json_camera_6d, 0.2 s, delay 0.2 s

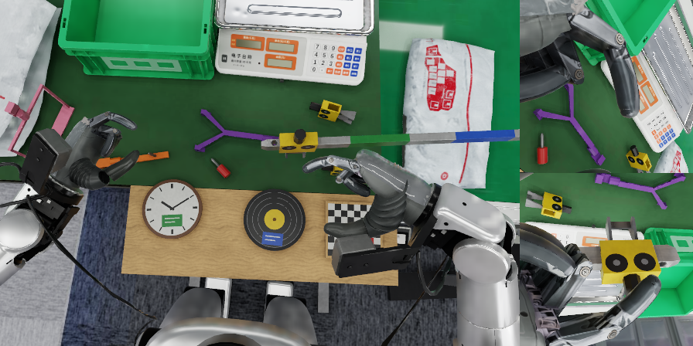R 84 32 574, -71 23 67, -34 -94 -4, 73, tips 78 110 125, 71 168 132, 26 100 80, 22 99 84, 8 124 87. L -197 -52 648, 98 -15 9, 17 96 -22, 34, tips 41 -130 117, 23 -141 148, -11 -109 87, -17 -112 85, -26 -133 88. Camera 908, 0 -20 -98
{"right": {"position": [0.084, 0.032, 0.574], "rotation": [-0.620, 0.260, -0.741, -0.344, -0.938, -0.041], "gripper": 0.073, "thumb": [0.078, 0.110, 0.125], "index": [0.071, 0.168, 0.132], "middle": [0.026, 0.100, 0.080], "ring": [0.022, 0.099, 0.084], "little": [0.008, 0.124, 0.087]}, "left": {"position": [-0.197, -0.052, 0.648], "rotation": [0.050, -0.227, -0.973, 0.166, 0.962, -0.216], "gripper": 0.034, "thumb": [0.041, -0.130, 0.117], "index": [0.023, -0.141, 0.148], "middle": [-0.011, -0.109, 0.087], "ring": [-0.017, -0.112, 0.085], "little": [-0.026, -0.133, 0.088]}}

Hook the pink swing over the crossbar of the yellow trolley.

{"right": {"position": [0.084, 0.032, 0.573], "rotation": [-0.620, 0.261, -0.740, -0.345, -0.938, -0.041], "gripper": 0.072, "thumb": [0.078, 0.109, 0.126], "index": [0.071, 0.169, 0.132], "middle": [0.026, 0.100, 0.080], "ring": [0.022, 0.099, 0.084], "little": [0.008, 0.124, 0.087]}, "left": {"position": [-0.247, -0.052, 0.663], "rotation": [0.114, -0.236, -0.965, 0.199, 0.957, -0.211], "gripper": 0.037, "thumb": [0.041, -0.130, 0.117], "index": [0.023, -0.141, 0.147], "middle": [-0.011, -0.109, 0.087], "ring": [-0.017, -0.112, 0.085], "little": [-0.026, -0.133, 0.088]}}
